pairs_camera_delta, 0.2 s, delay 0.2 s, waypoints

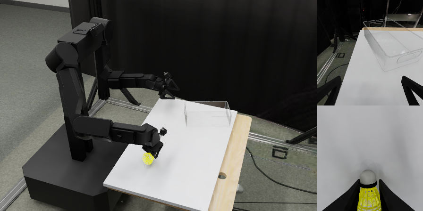R -24 245 1727, 12 74 67, 76 37 -54, 30. L 101 -73 2095, 89 45 -4, -31 53 -79, 99. Camera 1218, 0 -83 -56

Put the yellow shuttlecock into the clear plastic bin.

R: position x=+69 y=-104 z=+21 rotation rx=+6.1 ry=+9.2 rz=-4.0 grip=-3 | L: position x=+0 y=+0 z=+0
